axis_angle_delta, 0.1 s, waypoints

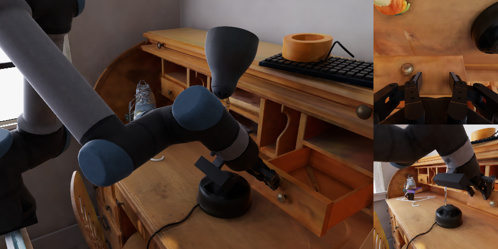R 526 -424 225, 67 0 -74, 0 100 0, 44. Camera 68 -836 622, 48 78 -41, 85 -52 0

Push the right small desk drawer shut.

position: 2.3 -0.1 -0.1; rotation: 0.43 0.14 -0.89 0.4; gripper: 4.4
